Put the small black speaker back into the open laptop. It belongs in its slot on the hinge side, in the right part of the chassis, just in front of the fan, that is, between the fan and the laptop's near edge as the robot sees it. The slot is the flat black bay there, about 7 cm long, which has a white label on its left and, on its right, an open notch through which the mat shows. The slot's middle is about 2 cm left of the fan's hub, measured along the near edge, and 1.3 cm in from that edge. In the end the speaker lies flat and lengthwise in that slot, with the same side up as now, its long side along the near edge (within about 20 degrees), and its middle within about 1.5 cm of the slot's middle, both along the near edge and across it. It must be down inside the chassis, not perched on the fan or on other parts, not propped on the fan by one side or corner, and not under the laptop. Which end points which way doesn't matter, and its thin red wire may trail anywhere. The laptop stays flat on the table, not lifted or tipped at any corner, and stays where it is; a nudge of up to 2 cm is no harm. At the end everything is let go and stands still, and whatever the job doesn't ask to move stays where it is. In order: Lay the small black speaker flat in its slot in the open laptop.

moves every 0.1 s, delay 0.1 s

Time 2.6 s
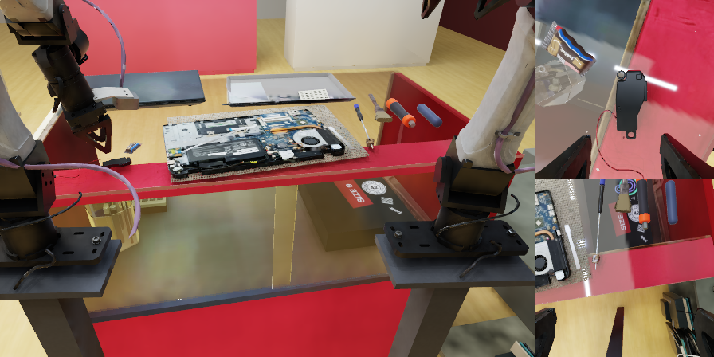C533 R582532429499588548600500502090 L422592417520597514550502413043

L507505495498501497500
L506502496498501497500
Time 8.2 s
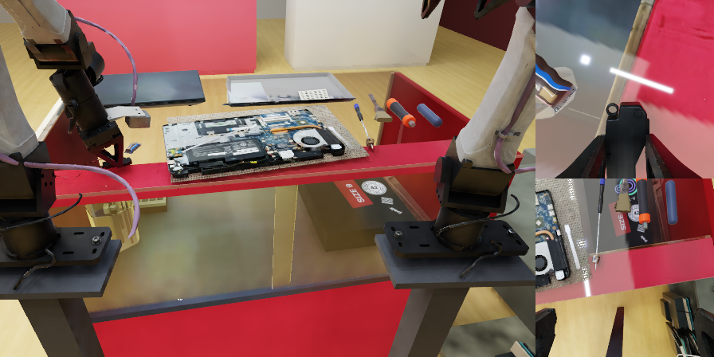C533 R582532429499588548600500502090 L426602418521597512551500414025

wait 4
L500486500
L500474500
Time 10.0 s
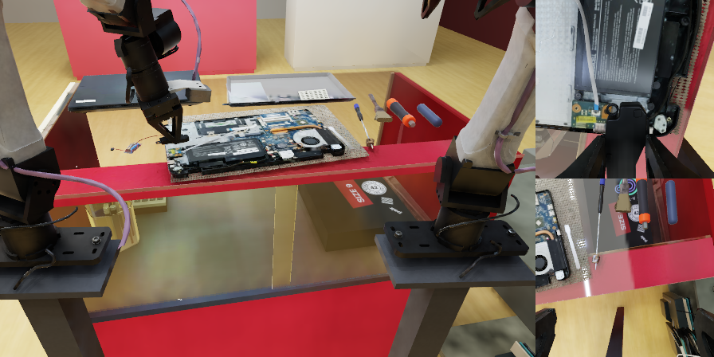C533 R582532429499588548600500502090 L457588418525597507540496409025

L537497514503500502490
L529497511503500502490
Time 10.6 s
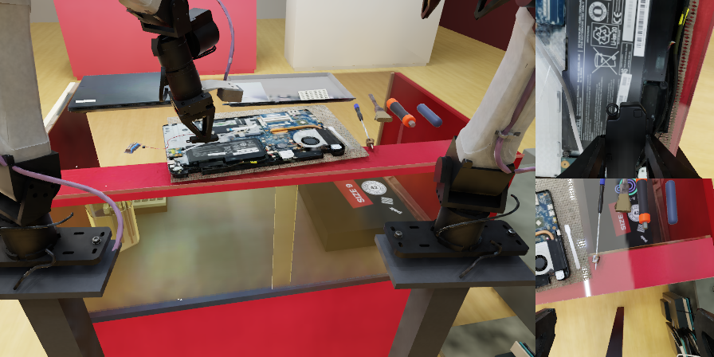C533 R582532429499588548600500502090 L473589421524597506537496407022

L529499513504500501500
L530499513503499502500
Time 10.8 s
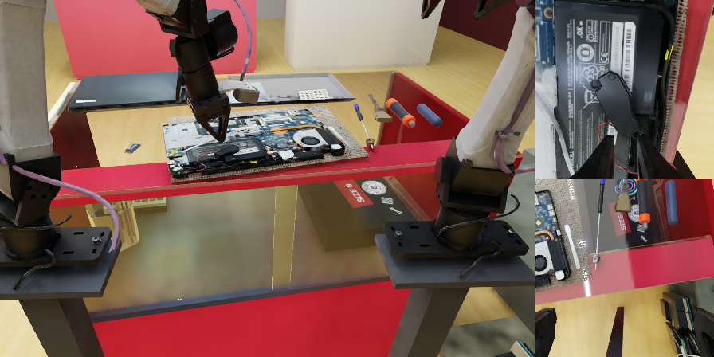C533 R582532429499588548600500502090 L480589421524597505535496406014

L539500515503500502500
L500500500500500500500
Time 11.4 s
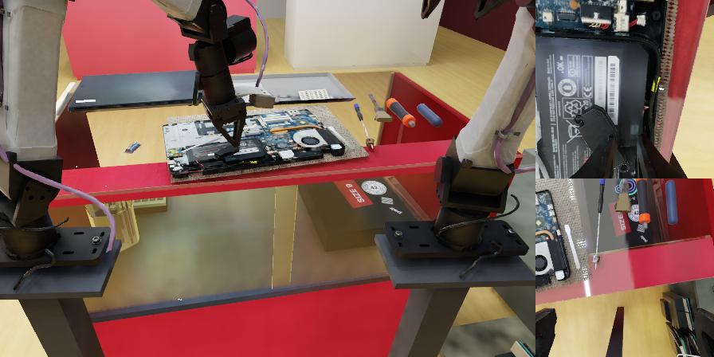C533 R582532429499588548600500502090 L487591421523597502534494406014

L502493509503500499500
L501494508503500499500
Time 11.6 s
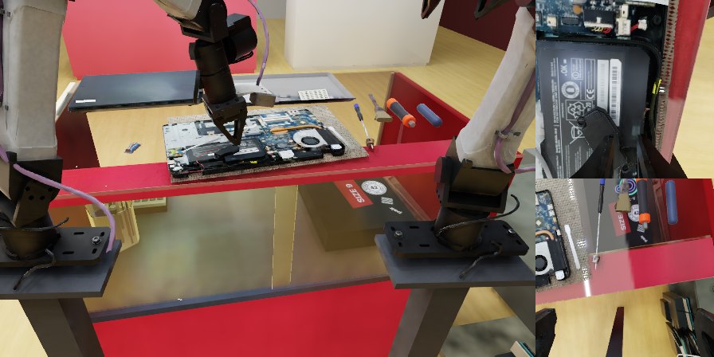C533 R582532429499588548600500502090 L487591421523597503534495406014

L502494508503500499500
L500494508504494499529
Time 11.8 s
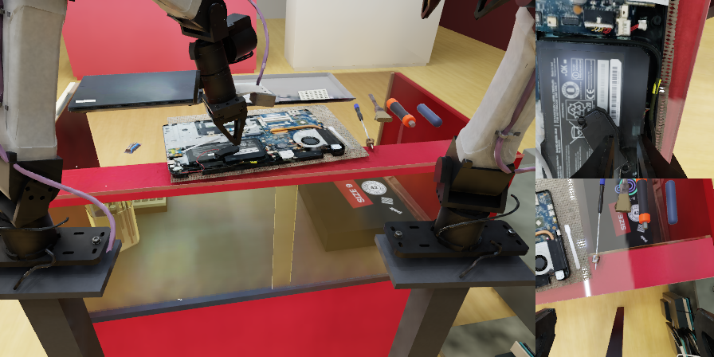C533 R582532429499588548600500502090 L487591421523597503534495406014

L497494509504487499529
L494494510505480499515
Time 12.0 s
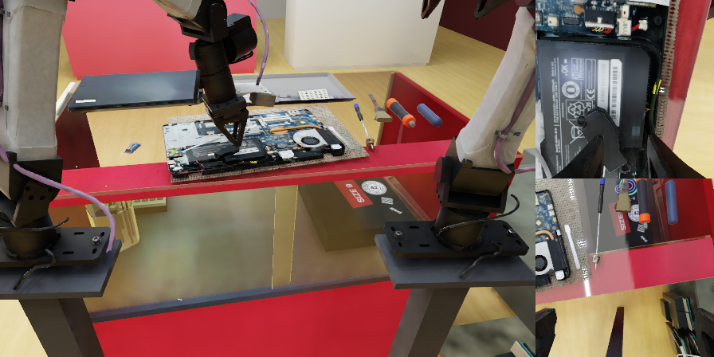C533 R582532429499588548600500502090 L487591421524597503536494407034

L490493510506475500500
L489490512508472500500
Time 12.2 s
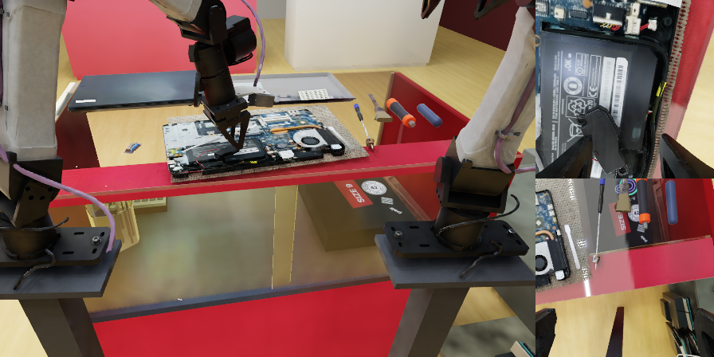C533 R582532429499588548600500502090 L485592421522597505547494412042

L491487514509471500500
L491487515510470500500
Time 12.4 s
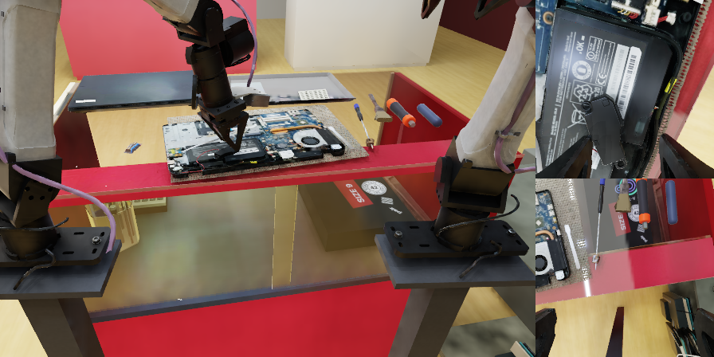C533 R582532429499588548600500502090 L484592421521597508555495417042

L490488514509470500500
L492489513508477500500
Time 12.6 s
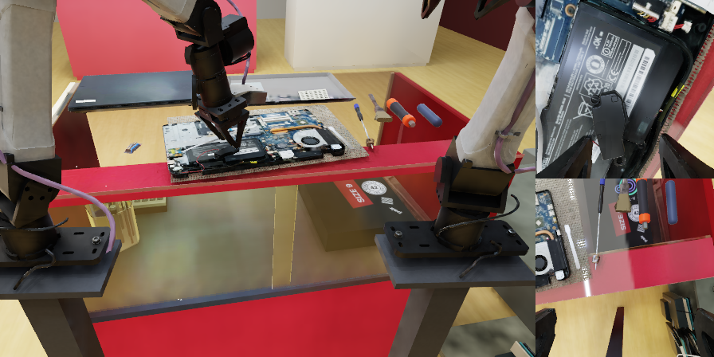C533 R582532429499588548600500502090 L484591422519597512566496425042

L494489512508485500500
L497490511507492500500
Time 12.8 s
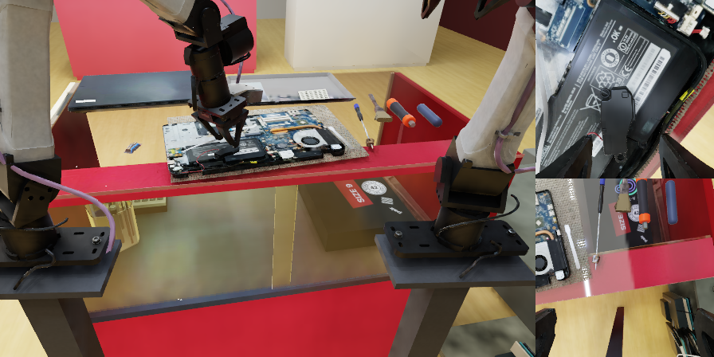C533 R582532429499588548600500502090 L483591422517597515574497433042

L497490510507495500500
L497490509507497500500
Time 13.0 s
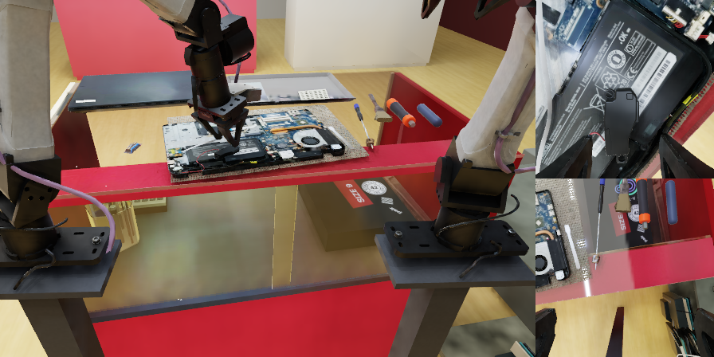C533 R582532429499588548600500502090 L483591423517597516576498435042

L498490509507498500500
L497490508506498500500
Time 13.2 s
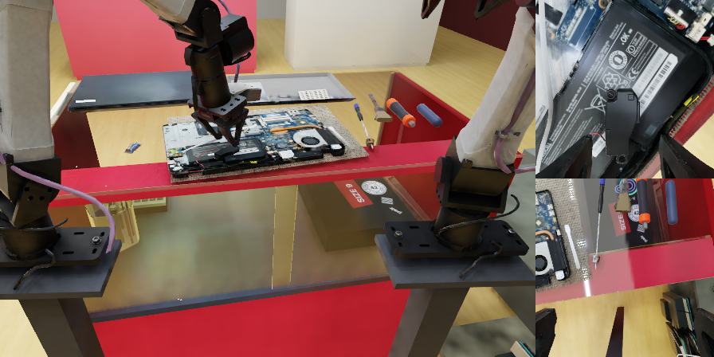C533 R582532429499588548600500502090 L483591423517597516576498435042

L498489508506498500500
L498489508506499500500
L498489508506499500500
L498489508506499500500
L498489508506499500500
L498489508506499500500
L498489508506499500500
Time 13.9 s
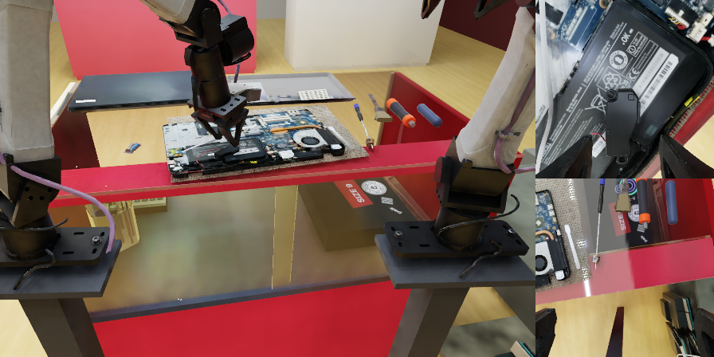C533 R582532429499588548600500502090 L482591423517597517576498436042

L498491507506499500500
L499494506504499500500
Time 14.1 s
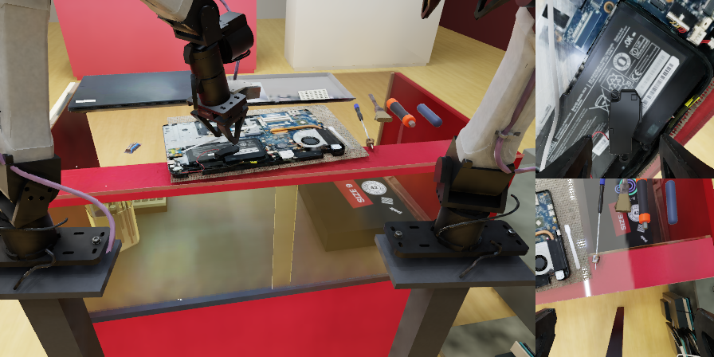C533 R582532429499588548600500502090 L482590423517597519577499436042

L499498504
L499501502
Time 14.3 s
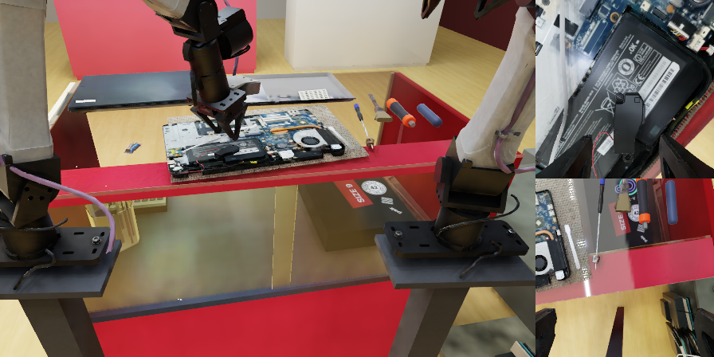C533 R582532429499588548600500502090 L482588424517596521577500436042

L499501501
L499501501
hold
L499501501
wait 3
L500508501
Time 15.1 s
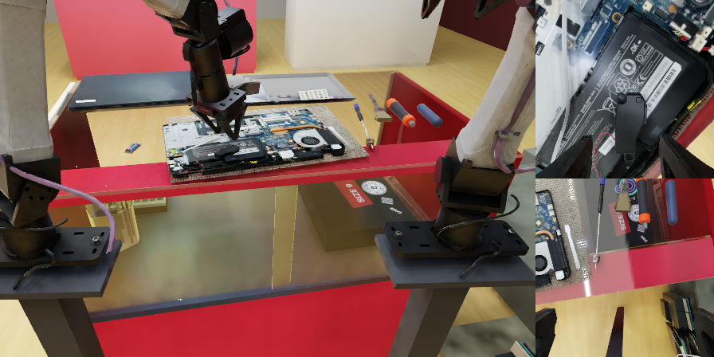C533 R582532429499588548600500502090 L482588425517596522577501436042

L502514502500501500500
L502518502
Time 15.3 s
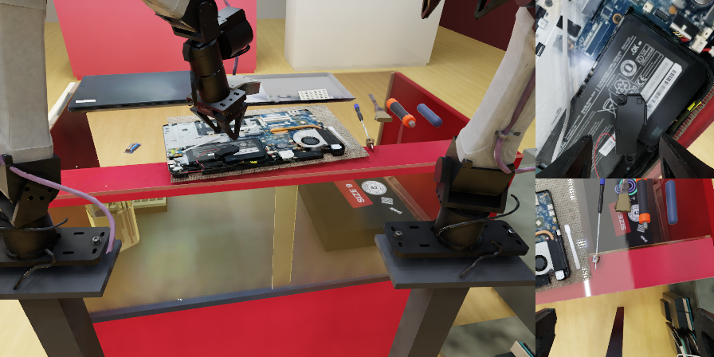C533 R582532429499588548600500502090 L482589425517596522577501436042

L502516501
L501518501
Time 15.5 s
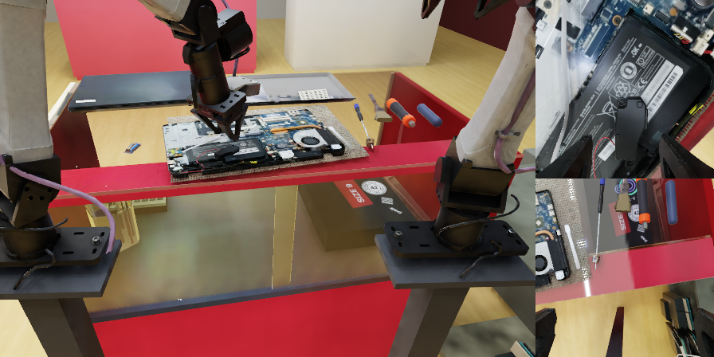C533 R582532429499588548600500502090 L482590425518596523577501436042

L501519500
L500521499498502502500
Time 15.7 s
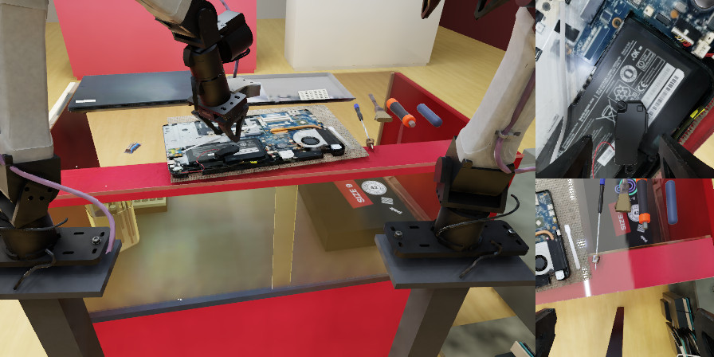C533 R582532429499588548600500502090 L483590425518595523577501436042

L500521499498502502500
L500518499498502502500
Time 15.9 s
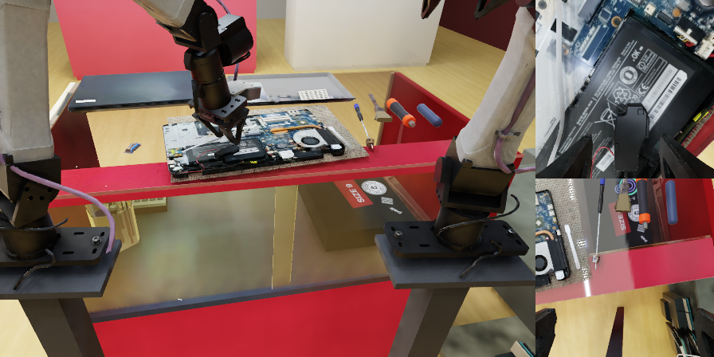C533 R582532429499588548600500502090 L483592426518596523577501436042

L500517499
L500517499
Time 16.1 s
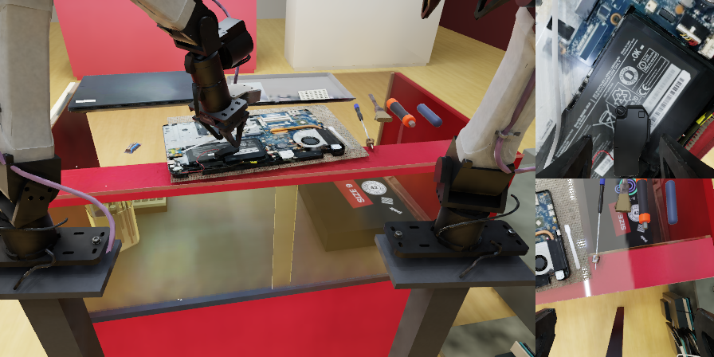C533 R582532429499588548600500502090 L483593426518595523577501436042

L499516498498501502500
L499515498498501502500
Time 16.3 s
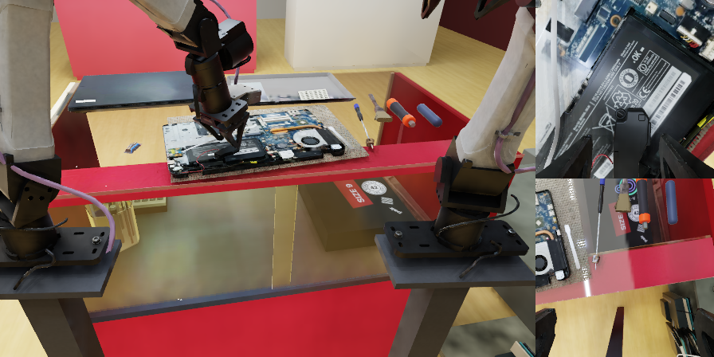C533 R582532429499588548600500502090 L483594426518595524577501436042

L499512498498501502500
L499512498498502502500
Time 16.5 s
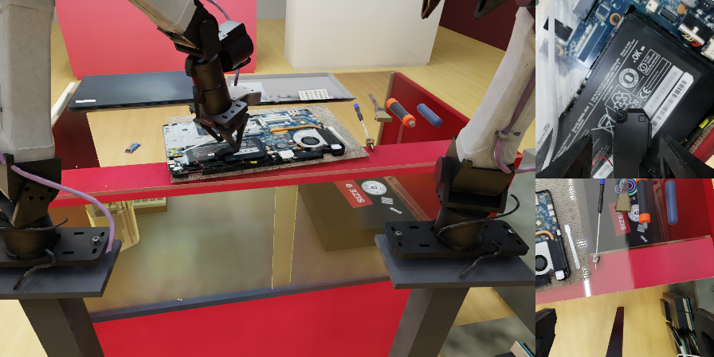C533 R582532429499588548600500502090 L483594426518595524577501436042

L499512498498501502500
L498512497498501502500
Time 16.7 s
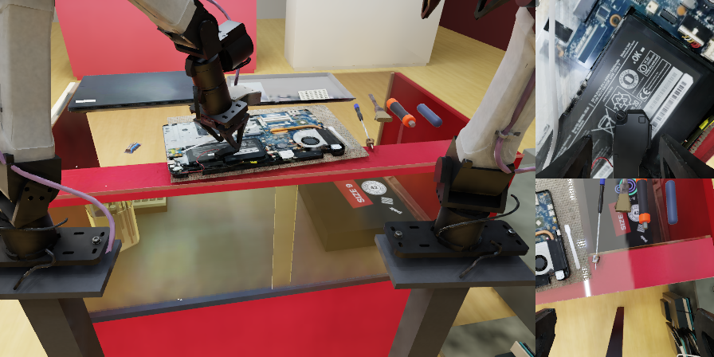C533 R582532429499588548600500502090 L483594426519595524577501436042

L498512497498501502500
L498512497497502503500
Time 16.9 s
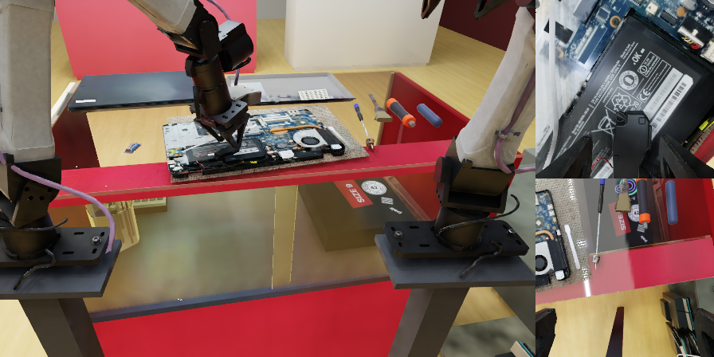C533 R582532429499588548600500502090 L483595426519595524577501436042

L499511498498502502500
L499510498498501502500
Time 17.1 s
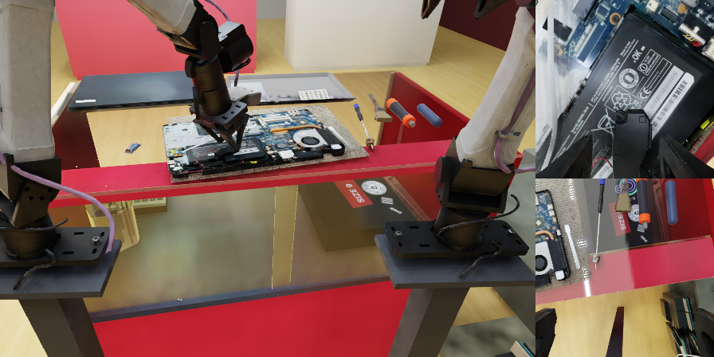C533 R582532429499588548600500502090 L483595426519595524577501436042

L499510498498501502500
L499510498498501502500
L499510498498501502500
L499510498498502502500
L499509498498501502500
L499506498
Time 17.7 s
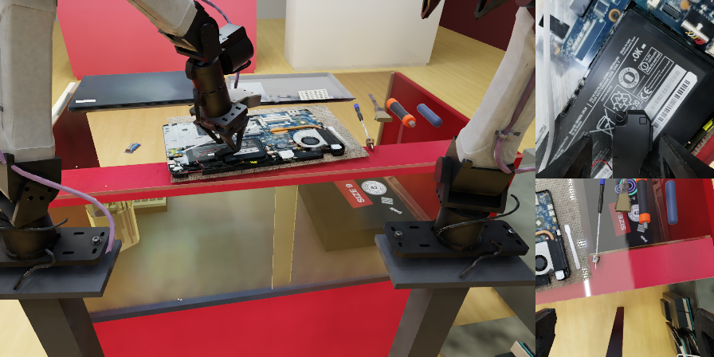C533 R582532429499588548600500502090 L483596426518596523577501436042

L500504499
L500504499
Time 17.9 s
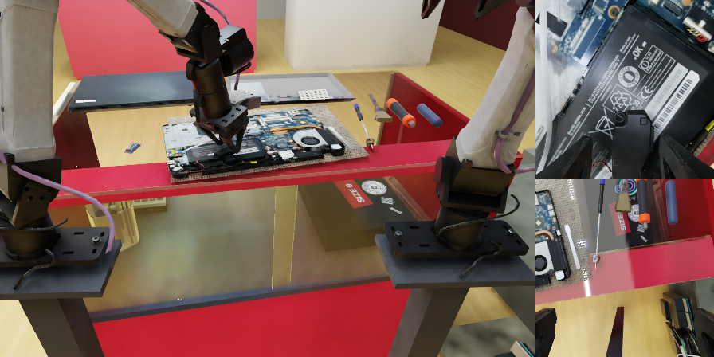C533 R582532429499588548600500502090 L483596426517596523577501436042

L500504499
L500504499
L500504499
L500503499
hold
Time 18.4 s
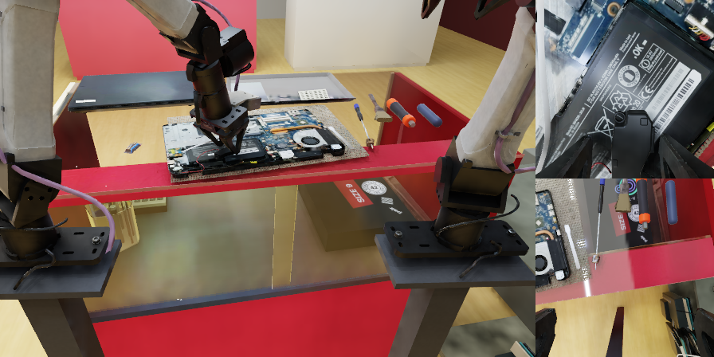C533 R582532429499588548600500502090 L483597425517596522577501436042

hold
hold
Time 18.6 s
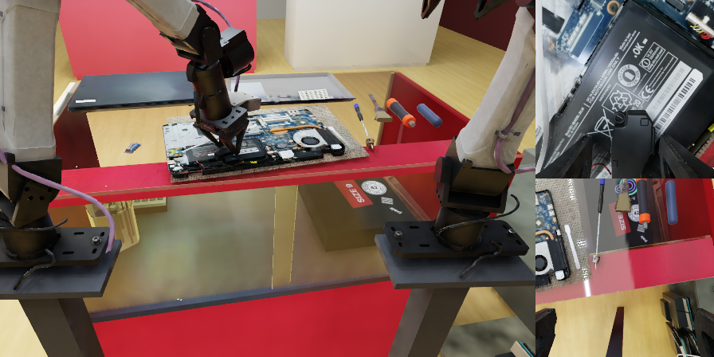C533 R582532429499588548600500502090 L483597425517596522577501436042

L499500497498502501500
L499501494497502502500
L498501493496502502500
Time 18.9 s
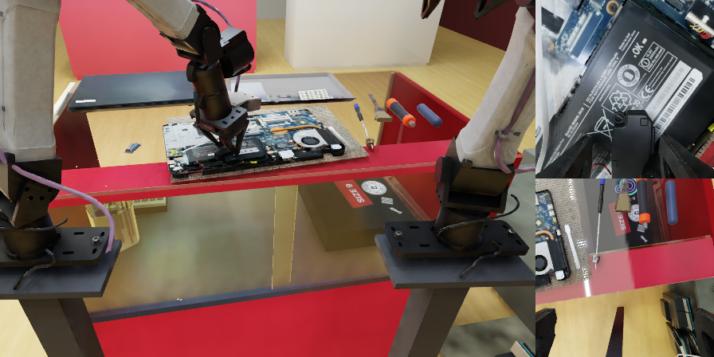C533 R582532429499588548600500502090 L482598425516596521576501435042

L499502494496501501500
L500503496
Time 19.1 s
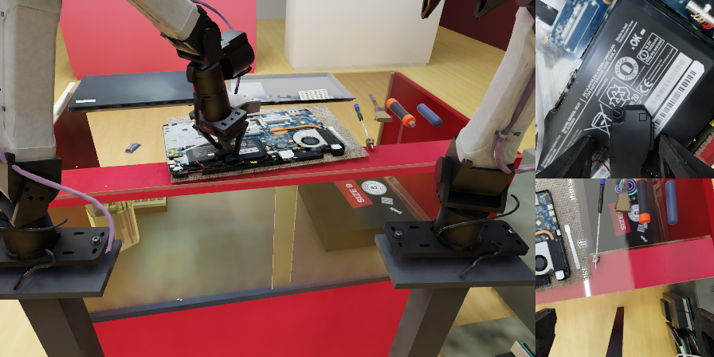C533 R582532429499588548600500502090 L482598424515597520576501435042

L501502497
L501502498
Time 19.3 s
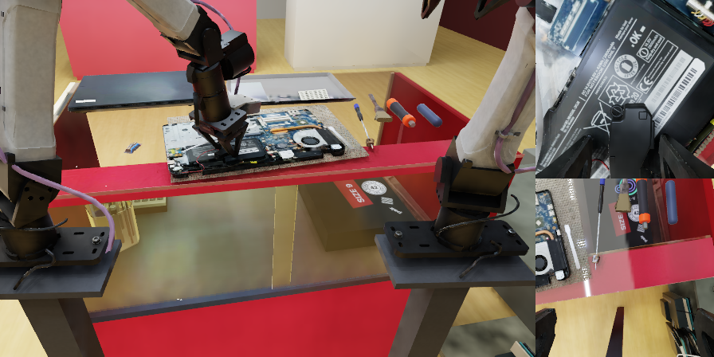C533 R582532429499588548600500502090 L482598424515597520576501435042

L501502498
L501502498
L501502497
L501502498
L500502498
L500502498
L500502498498500500473
L500501498498500500473
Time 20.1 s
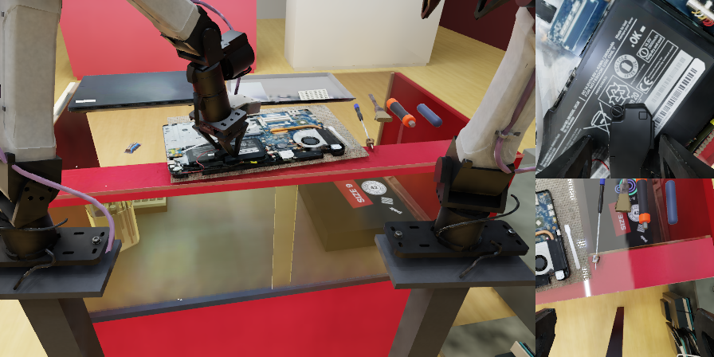C533 R582532429499588548600500502090 L482598424516597520576501435036

L500502498498500500486
L500502498498500500492
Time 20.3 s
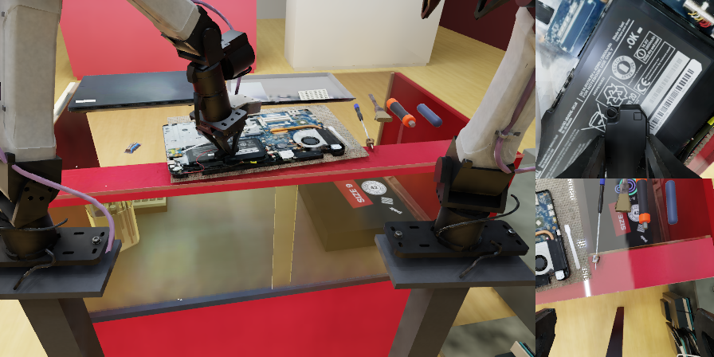C533 R582532429499588548600500502090 L482598424516597520576501435025

L499502498499500501492
L499502498499500501492
L499502498
L500502498
L500502498
L500502498
L500502498
L500502498
L500502498
L500502498
L500491498
L499480498
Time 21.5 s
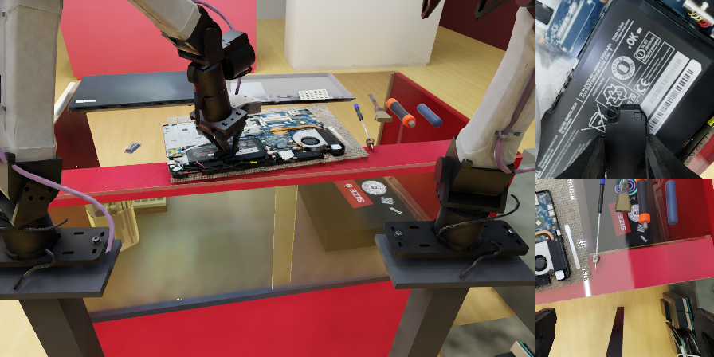C533 R582532429499588548600500502090 L483598424515597519575501434025

L506473499499502500490
L514468502500504498490
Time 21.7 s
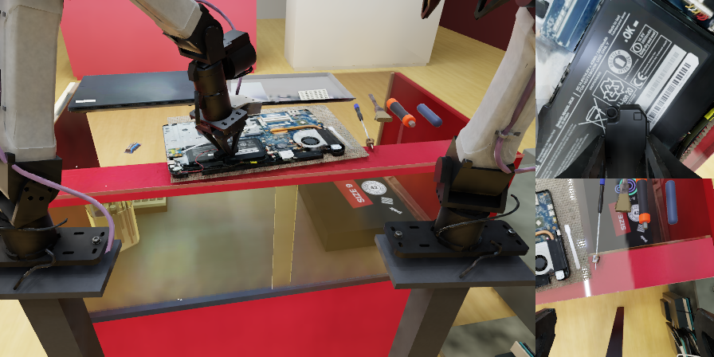C533 R582532429499588548600500502090 L482597423514598517575501434025

L528470505501510497490
L535478504501515498490
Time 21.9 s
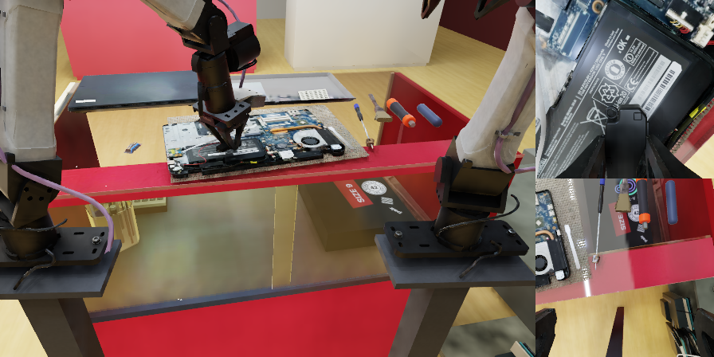C533 R582532429499588548600500502090 L485593424515597518574501432025

L540488503500518499490
L542495501499520500490
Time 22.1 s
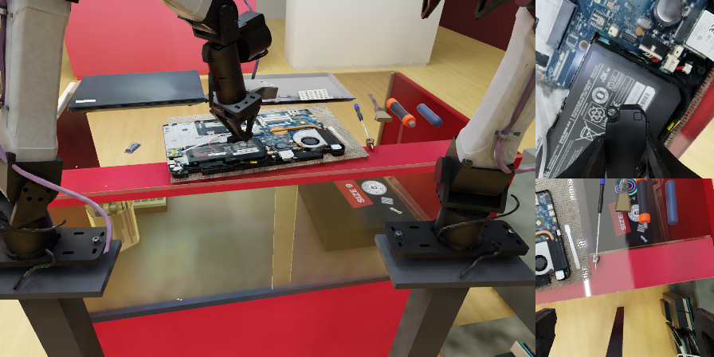C533 R582532429499588548600500502090 L493590426517597517567502426025

L531495500499516499490
L532494501499516499490
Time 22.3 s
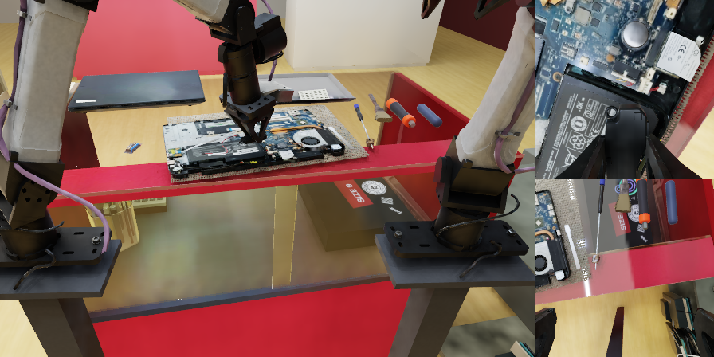C533 R582532429499588548600500502090 L498591426517597515561502421025

L534494502499517498490
L532494504500515498490
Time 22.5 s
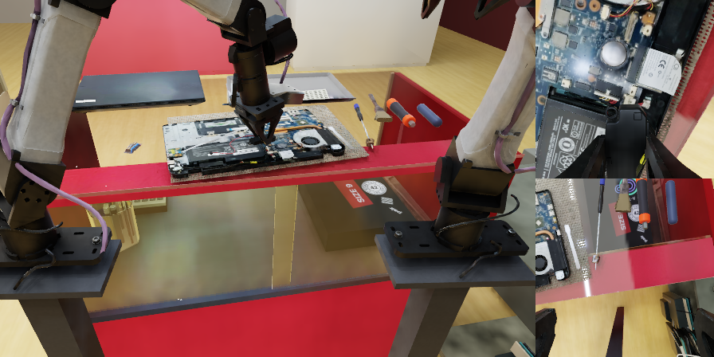C533 R582532429499588548600500502090 L504591426518598513553501415025

L532496501500516498490
L529496500499515498490
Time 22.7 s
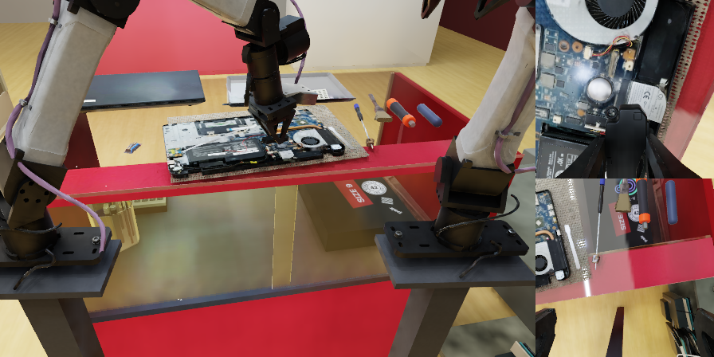C533 R582532429499588548600500502090 L510592427519598511546501411025

L530496502500515498490
L521495501500511498490
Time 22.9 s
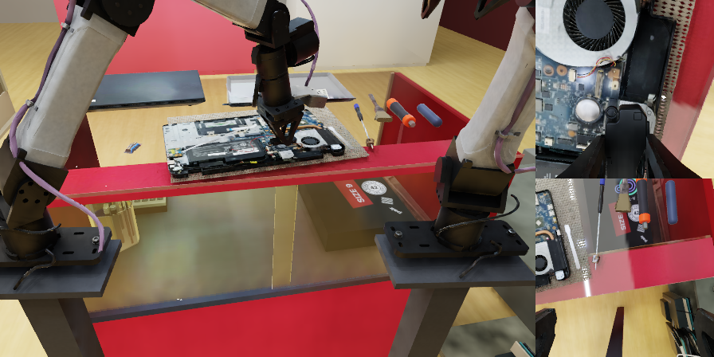C533 R582532429499588548600500502090 L515593428520597510540501408025

L516494499499508498490
L514493500499505498490
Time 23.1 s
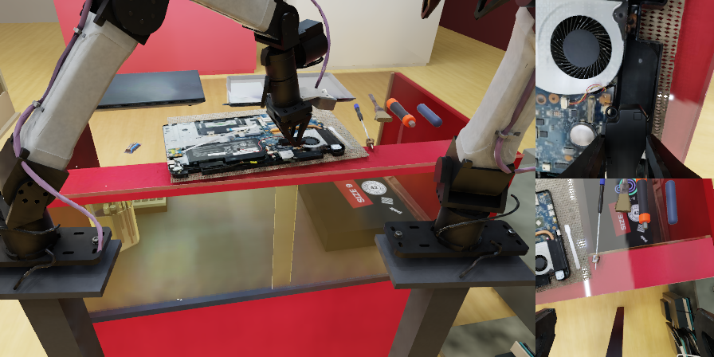C533 R582532429499588548600500502090 L517594427520598509535501407025

L517493502499504497490
L516494501500504497490
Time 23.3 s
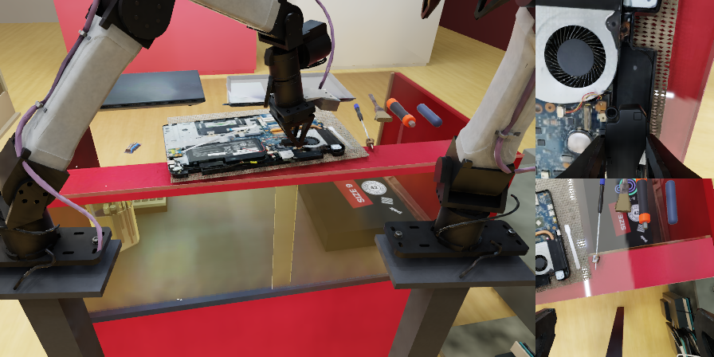C533 R582532429499588548600500502090 L519594428520598509534501406025

L513494500499504498490
L511493500499503498490
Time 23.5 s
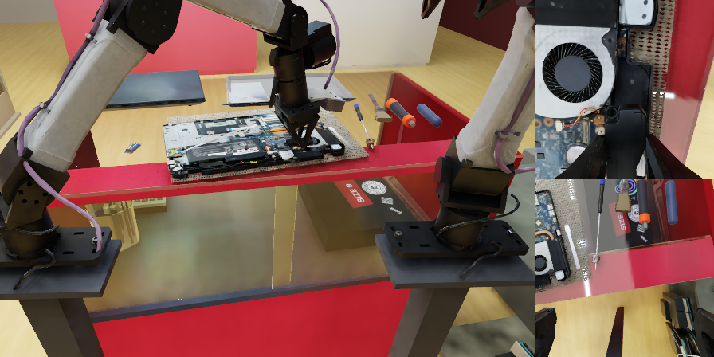C533 R582532429499588548600500502090 L521594428520598508533501405025

L511493501499503498490
L511493501500502498490
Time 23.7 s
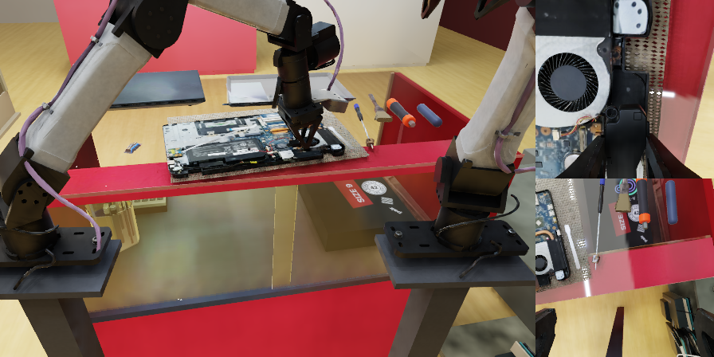C533 R582532429499588548600500502090 L523595428520598508531501405025

L510493500500502498490
L507493500499502498490
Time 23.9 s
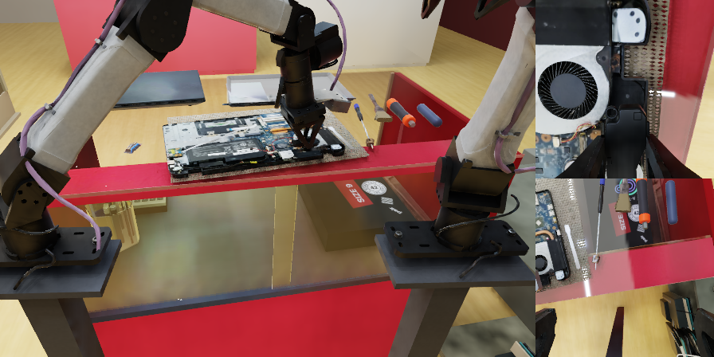C533 R582532429499588548600500502090 L524595428520598508531501405025

L504492500
L502492502
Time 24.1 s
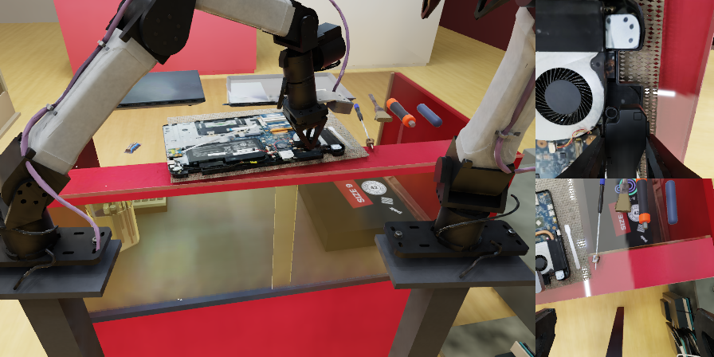C533 R582532429499588548600500502090 L525595428520598507530501405025

L502492502500500497490
L503492502500500497490
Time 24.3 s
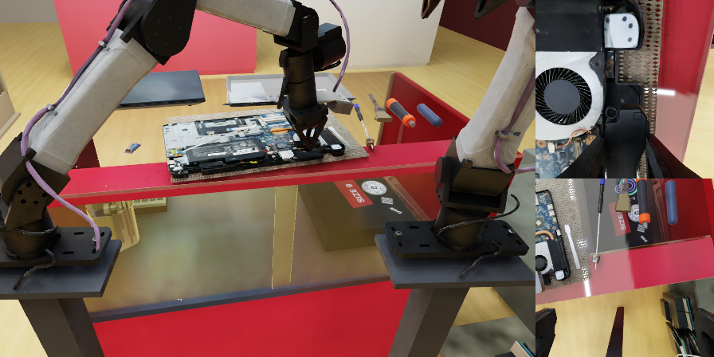C533 R582532429499588548600500502090 L525595428520598507529501404025

L503492502500500497490
L503492502500500497490
L503492502500500497490
L503492502500500497490
L503492502500500497490
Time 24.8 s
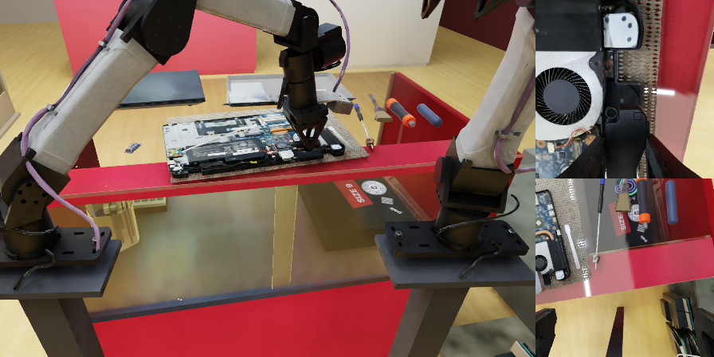C533 R582532429499588548600500502090 L525595428520598507529500404025

L502492503500500497490
L502492503
